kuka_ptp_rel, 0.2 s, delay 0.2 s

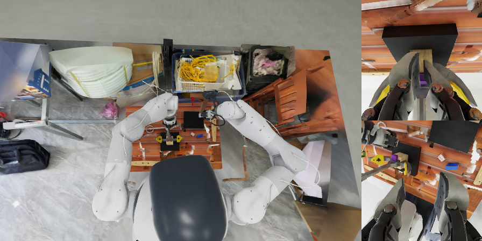R joints -14 -37 12 -105 18 36 62, 438 -109 277, 19 47 -86, 22 -88 -43, 38. L joints 10 -90 39 -46 -52 31 -66, 414 79 86, -32 -1 -95, 3 -100 0, 3. Camera 73 3 1325, 30 1 -95, 4 -100 0

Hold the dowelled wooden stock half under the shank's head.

R: PTP_REL {A1 -1.29, A2 2.59, A3 -0.32, A4 1.52, A5 0.43, A6 -3.80, A7 0.74}
R: GRIP(38.1)
L: GRIP(2.6)
